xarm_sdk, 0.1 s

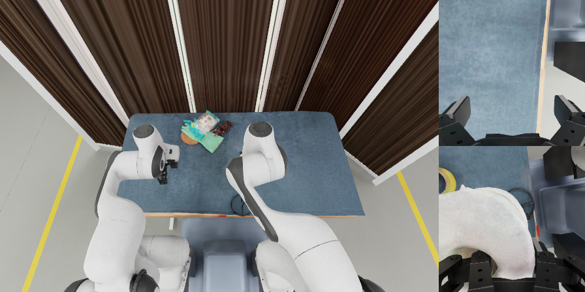R 289 -118 381, 0 0 -100, -98 18 0, 36. L 328 249 315, -1 -2 -100, -100 -3 1, 85. Camera -100 -11 1263, 51 2 -86, 0 -100 -2
right.set_servo_cartesian([288.9, -118.4, 381.2, -179.8, -0.1, -100.2])
right.set_gripper_position(359)
left.set_servo_cartesian([328.2, 248.6, 315.1, 179.2, -0.9, -88.4])
left.set_gripper_position(849)

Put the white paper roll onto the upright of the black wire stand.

right.set_servo_cartesian([254.3, -113.5, 377.1, -179.8, 0.0, -100.2])
right.set_gripper_position(360)
